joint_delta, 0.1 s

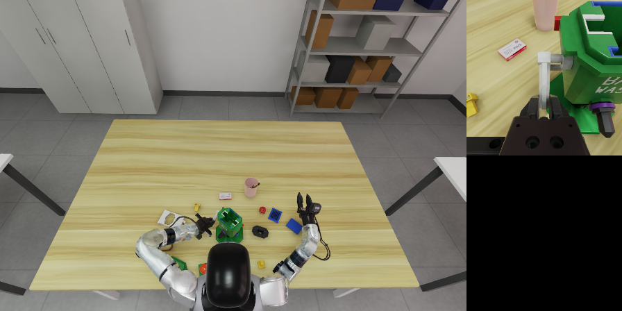R joints -28 -21 -49 -8 24 48 30, 374 -324 262, 100 0 9, -3 94 34, 37. L joints -84 67 -113 -14 88 2 -9, 325 76 104, 57 -52 -64, -67 -74 1, 11. Camera -130 5 1116, 65 -2 -76, 0 -100 3

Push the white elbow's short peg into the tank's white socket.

R500500500500500500500499 L500497502485500502487489
